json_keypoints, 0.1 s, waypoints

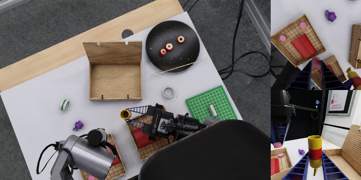R 258 17 137, 61 79 8, 78 -62 11, 30. L 200 138 132, 8 0 -100, 85 -52 7, 23. Camera 171 29 1129, 15 -7 -99, -43 -90 0
{"right": {"points": [184.6, -76.9, 127.2, 238.8, 32.8, 134.3, 277.6, 1.9, 139.8]}, "left": {"points": [190.2, 137.9, 251.5, 217.8, 126.9, 133.3, 181.6, 149.0, 130.4]}}

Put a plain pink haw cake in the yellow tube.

{"right": {"points": [184.6, -76.7, 127.0, 243.6, 29.2, 135.1, 272.8, 5.9, 139.2]}, "left": {"points": [222.2, 66.7, 304.3, 245.7, 65.3, 185.7, 220.8, 80.2, 184.2]}}
